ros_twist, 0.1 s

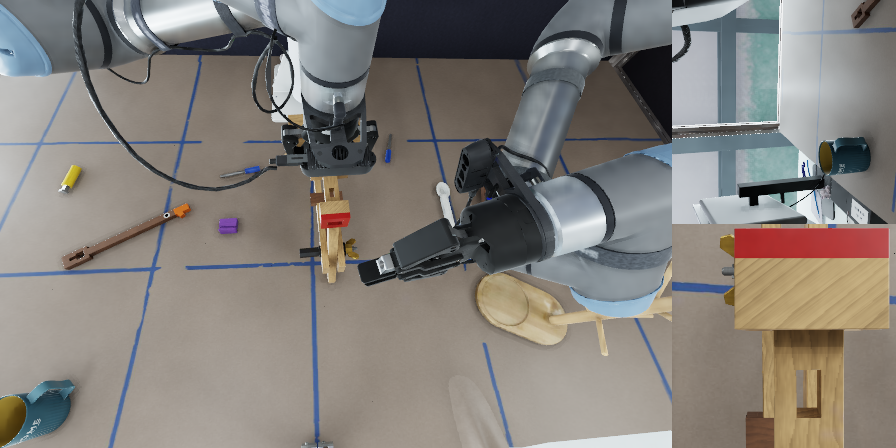R 504 29 293, -12 -1 -99, 5 -100 0, 67. L 729 65 394, 18 -94 -30, -2 30 -95, 22. Camera 807 5 703, -41 7 -91, 6 100 5

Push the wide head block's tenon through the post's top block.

right_twist: {linear: {x: 0.000, y: 0.000, z: 0.000}, angular: {x: 0.00, y: 0.00, z: 0.00}}
right_gripper: {position: 0.027}
left_twist: {linear: {x: -0.033, y: -0.003, z: -0.037}, angular: {x: 0.07, y: 0.07, z: -0.06}}
left_gripper: {position: 0.022}
